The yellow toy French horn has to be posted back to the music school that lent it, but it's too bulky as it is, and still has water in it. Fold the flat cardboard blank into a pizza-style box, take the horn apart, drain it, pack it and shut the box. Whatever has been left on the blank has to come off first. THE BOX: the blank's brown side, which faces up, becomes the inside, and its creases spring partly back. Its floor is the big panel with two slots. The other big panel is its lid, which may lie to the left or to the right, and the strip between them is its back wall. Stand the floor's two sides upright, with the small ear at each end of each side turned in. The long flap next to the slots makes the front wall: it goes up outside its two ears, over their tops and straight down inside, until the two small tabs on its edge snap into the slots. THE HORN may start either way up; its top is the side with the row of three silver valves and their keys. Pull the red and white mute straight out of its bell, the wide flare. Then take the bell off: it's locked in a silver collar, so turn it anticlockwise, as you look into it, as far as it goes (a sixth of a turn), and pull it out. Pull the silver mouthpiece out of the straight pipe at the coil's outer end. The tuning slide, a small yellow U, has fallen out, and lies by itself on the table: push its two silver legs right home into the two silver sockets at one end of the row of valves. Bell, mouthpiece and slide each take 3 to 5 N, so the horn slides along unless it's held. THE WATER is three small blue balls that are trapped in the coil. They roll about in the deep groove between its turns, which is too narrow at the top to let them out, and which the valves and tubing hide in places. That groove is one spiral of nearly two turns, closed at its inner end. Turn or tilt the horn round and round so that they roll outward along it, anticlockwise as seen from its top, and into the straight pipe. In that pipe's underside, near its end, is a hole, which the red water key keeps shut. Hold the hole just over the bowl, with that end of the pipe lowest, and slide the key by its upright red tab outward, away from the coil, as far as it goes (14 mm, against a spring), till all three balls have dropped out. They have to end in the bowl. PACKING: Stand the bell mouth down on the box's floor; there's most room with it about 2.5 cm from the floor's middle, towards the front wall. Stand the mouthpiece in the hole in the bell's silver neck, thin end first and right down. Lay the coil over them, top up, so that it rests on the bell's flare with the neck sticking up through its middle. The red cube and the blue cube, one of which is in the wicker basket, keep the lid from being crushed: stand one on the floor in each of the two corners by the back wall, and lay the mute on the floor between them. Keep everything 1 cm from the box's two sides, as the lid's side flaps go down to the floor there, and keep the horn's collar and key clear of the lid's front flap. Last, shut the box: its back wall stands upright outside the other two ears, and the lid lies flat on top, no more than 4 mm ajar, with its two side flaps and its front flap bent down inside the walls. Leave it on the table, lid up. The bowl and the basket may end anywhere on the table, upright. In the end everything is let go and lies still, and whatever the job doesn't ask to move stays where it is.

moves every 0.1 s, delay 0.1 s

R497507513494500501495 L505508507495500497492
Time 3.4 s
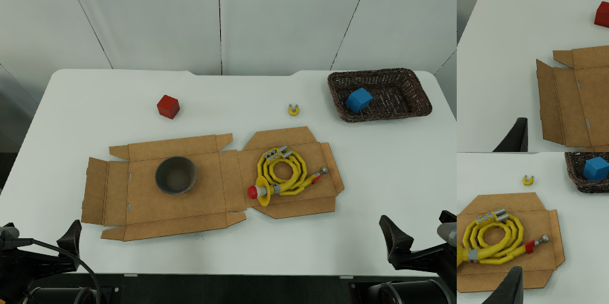C561 R579620281494552585600500507100 L420620278491555583600507506100

R494515525488501503495 L509516513489500494492
R494516528487501503500 L510518515488500493500
R492518532487500504495 L512518516488500492493
R491520535487498506495 L513518517488499491493
R491520535487498506500 L512517516488499491500
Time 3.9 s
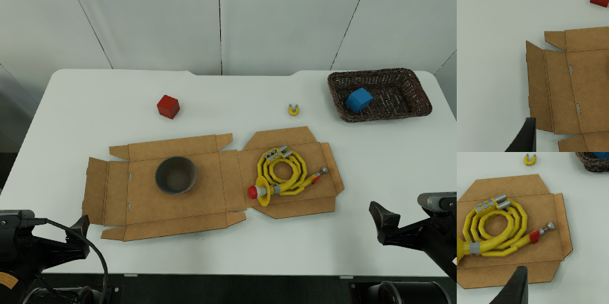C561 R577625290492564576600505506093 L423626282495566575600501506087

R491520536488498507494 L512517516488500491492
R492521537489498507495 L512516516488500491492
R491521540490498508500 L512517516488500491500
R491519542493499507495 L512517516488499490492
R492518543495499506495 L513517516488498490492
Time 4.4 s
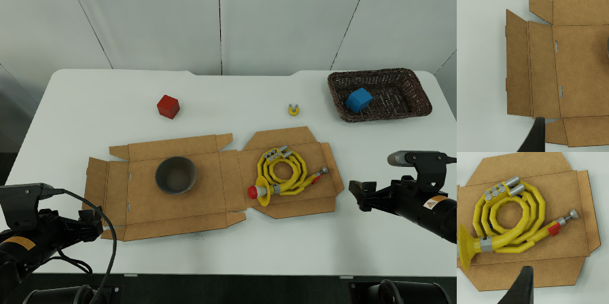C561 R572635303483576562598516507086 L427633288502578562599491507076

R492518543496500506500 L513517517488498490500
R491518543497499505494 L513516518489497490492
R490518543499500504494 L513515519489497489492
R490519542499500503500 L513514519490496489500
R491519542500500502495 L514515521490496489493
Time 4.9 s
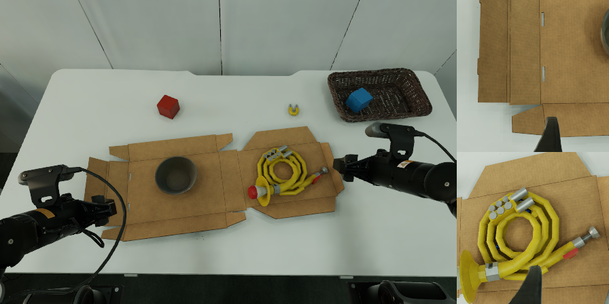C561 R569643318477579556597523506078 L431641293511587548598482512063

R491519542501501501495 L514516522490496490493
R491519542 L514516522490496490500
R491520543503502499494 L514517524491495490492
R492520543504502498495 L516519525491495490492
R492520542504502497500 L517520525491494491500
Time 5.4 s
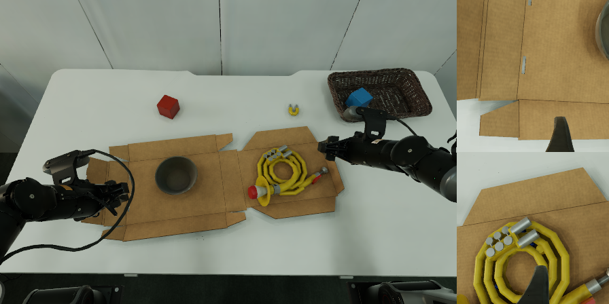C561 R564652336477579556597525505070 L436650300522592533592470524051

R492520542504503496495 L518522527491494491492
R492520542504503495495 L519525529491492491492
R492520541505503495500 L520525530492491491500
R492520541505504494494 L520526531493491492492
R493520541506504493494 L521527531494490493493
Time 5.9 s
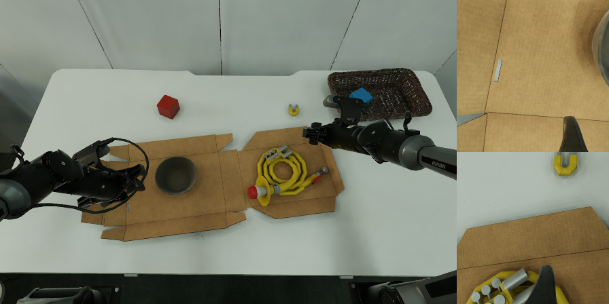C561 R561660350482578560598521503064 L442660309529593522587465535042

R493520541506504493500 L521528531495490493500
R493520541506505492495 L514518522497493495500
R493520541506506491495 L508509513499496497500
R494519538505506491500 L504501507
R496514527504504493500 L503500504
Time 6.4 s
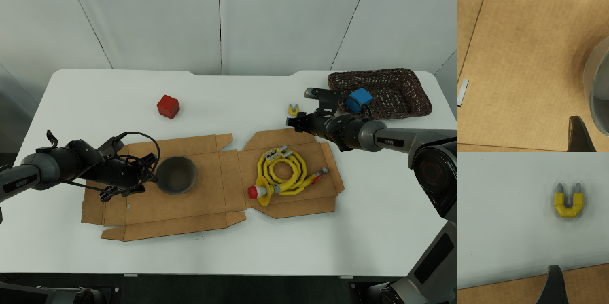C561 R557669367492574567599512498055 L447669317534592519579461547035

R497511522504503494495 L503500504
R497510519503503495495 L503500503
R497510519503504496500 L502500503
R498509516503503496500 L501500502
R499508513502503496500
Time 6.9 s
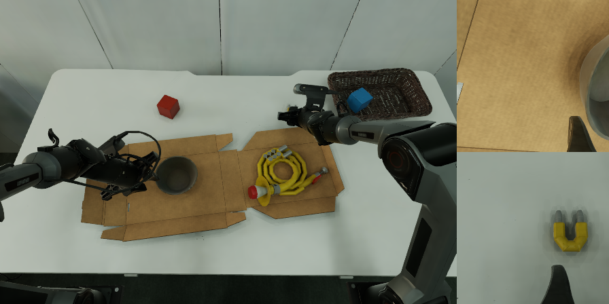C561 R555674377501571571600505493051 L448669318534592519579461547035

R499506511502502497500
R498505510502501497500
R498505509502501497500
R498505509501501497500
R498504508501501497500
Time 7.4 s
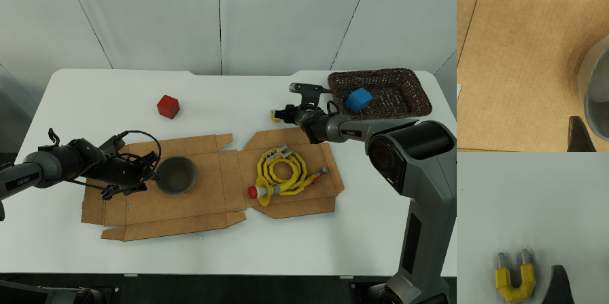C561 R554676381506569573599502490051 L448669318534592519579461547035

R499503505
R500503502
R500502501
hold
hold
